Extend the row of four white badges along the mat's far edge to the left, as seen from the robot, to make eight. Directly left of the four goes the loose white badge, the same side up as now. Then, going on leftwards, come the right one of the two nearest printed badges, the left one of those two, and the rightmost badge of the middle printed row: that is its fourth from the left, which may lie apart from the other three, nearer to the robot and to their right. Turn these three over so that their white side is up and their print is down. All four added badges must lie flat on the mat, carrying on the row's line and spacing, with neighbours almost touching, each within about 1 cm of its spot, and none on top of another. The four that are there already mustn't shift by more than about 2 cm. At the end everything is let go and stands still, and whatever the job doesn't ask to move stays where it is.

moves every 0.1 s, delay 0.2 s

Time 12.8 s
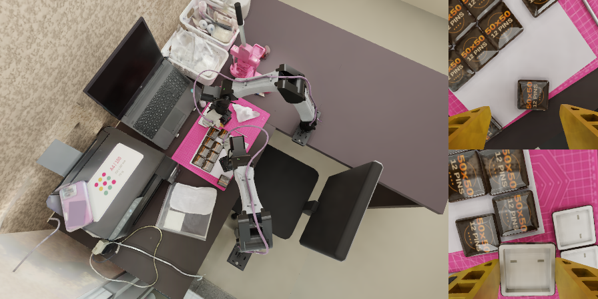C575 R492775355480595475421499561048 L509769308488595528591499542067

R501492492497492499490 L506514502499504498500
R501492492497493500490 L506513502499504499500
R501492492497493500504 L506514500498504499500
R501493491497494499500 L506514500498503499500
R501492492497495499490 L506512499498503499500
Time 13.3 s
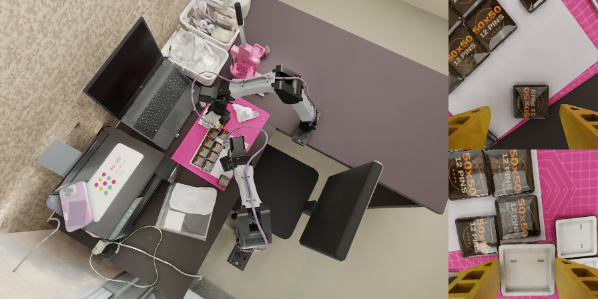C575 R491776355482595474416499555048 L510773309490595528592498539067

R502491493497496499490 L506509498498503499500
R503491493497497500490 L505507498498503499500
R503491494497498500490 L505506498497502499500
R503491494497498500504 L505506497497502499500
R503491495497498500500 L505506497497502499500
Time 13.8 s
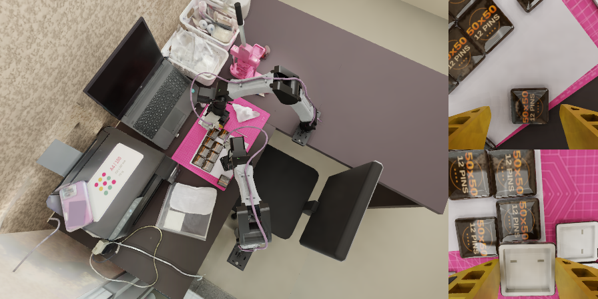C575 R490777354484595473415500552048 L510775310490595529592498538067

R501491496498499501490 L504504497498502499500
R500493498 L503502497
R499494499 L502502497
R499494500 L501502497
R499494500 L500501498
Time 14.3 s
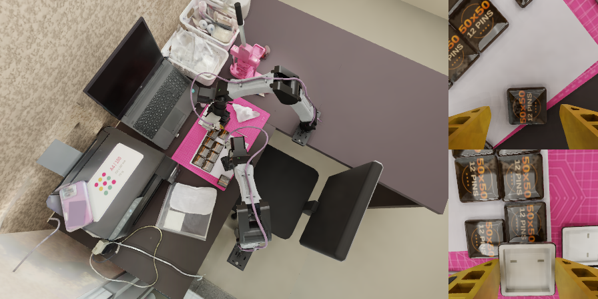C575 R491776353485594470414503551048 L511776310491596528593498537067

R499494501501500501504 L500501498
R499495501
R499496501501500501490
R499497501
hold
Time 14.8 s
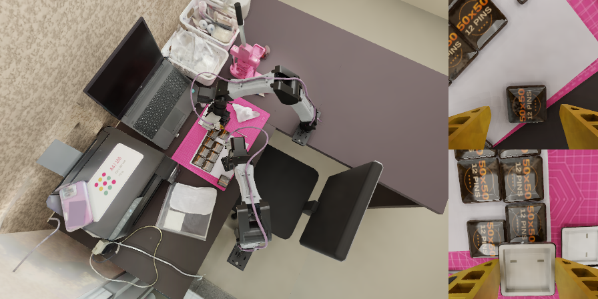C575 R491775352485594470414502551048 L511776309491596527593498537067

R500500501501500500504
R500501501500500500490
R500501501500500500493
R500502501500500500493
R500501501500500500493
